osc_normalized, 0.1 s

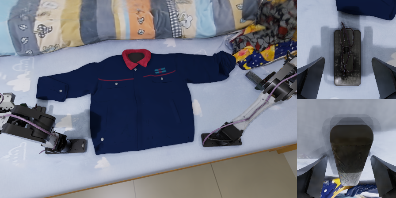R 310 -711 31, -1 1 -100, -56 83 1, 81. L 152 593 113, 78 -1 -62, -1 -100 0, 86. Camera -209 -18 964, 44 -2 -90, -4 -100 0

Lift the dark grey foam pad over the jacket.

[0.000, 0.000, 0.000, 0.000, 0.000, 0.000, -0.83, -0.005, -0.008, -0.004, -0.010, 0.007, 0.003, -1.00]
